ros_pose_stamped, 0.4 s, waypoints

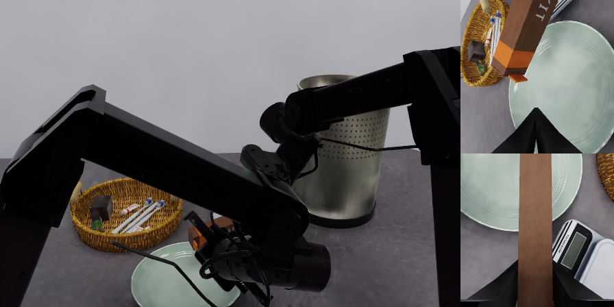R 329 -60 106, 2 47 -88, 87 43 24, 24. L 202 18 112, 73 35 -59, -29 -63 -72, 0. Camera -327 3 545, 91 -3 -42, -3 -100 0
right_pose: {position: {x: 0.3292, y: -0.0603, z: 0.1058}, orientation: {x: -0.490, y: -0.838, z: -0.212, w: 0.115}}
right_gripper: {position: 0.0237}
left_pose: {position: {x: 0.2020, y: 0.0179, z: 0.1120}, orientation: {x: -0.844, y: 0.290, z: -0.322, w: 0.316}}
left_gripper: {position: 0.0000}

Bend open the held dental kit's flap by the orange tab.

right_pose: {position: {x: 0.3219, y: -0.0575, z: 0.1065}, orientation: {x: -0.475, y: -0.844, z: -0.210, w: 0.133}}
right_gripper: {position: 0.0186}
left_pose: {position: {x: 0.2089, y: 0.0156, z: 0.1083}, orientation: {x: -0.828, y: 0.296, z: -0.330, w: 0.343}}
